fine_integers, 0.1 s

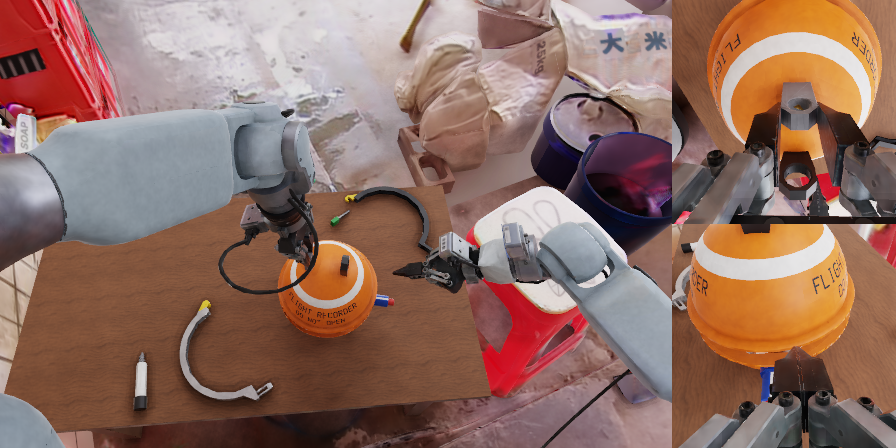R 435 -109 603, 17 85 -49, 98 -19 0, 0. L 445 54 674, -5 -15 -99, 97 -25 -1, 22. Camera 103 31 1381, 50 -4 -87, -8 -100 0
43495,-10887,60308,-17533,-14415,-10205,0,44540,5424,67401,24087,18579,-1987,2200

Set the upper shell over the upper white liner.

43500,-10885,60319,-17528,-14414,-10209,0,44586,5506,66700,24081,18587,-2001,0
